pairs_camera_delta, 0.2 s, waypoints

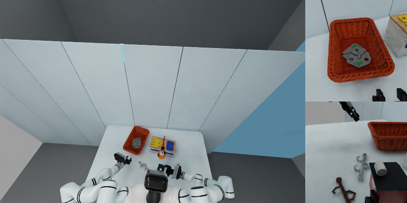R 99 631 1103, -76 13 64, 41 -66 62, 49. L -224 535 1123, 28 9 96, 89 34 -29, 33. Camera 1340, 2 -68 -73

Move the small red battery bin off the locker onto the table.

R: position x=-34 y=+0 z=-1 rotation rx=+0.3 ry=-2.0 rz=-0.5 grip=-43 | L: rotation rx=+0.0 ry=+0.0 rz=+0.0 grip=+1
